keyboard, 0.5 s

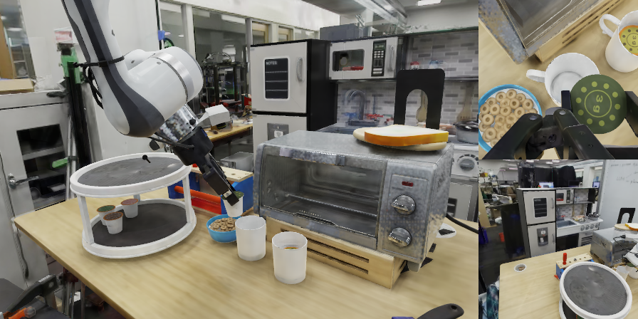R -31 271 656, 54 84 7, 15 -2 -99, 49. Camera 433, -2 28 96, 100 5 0

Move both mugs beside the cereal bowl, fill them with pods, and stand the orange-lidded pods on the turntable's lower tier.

> x18
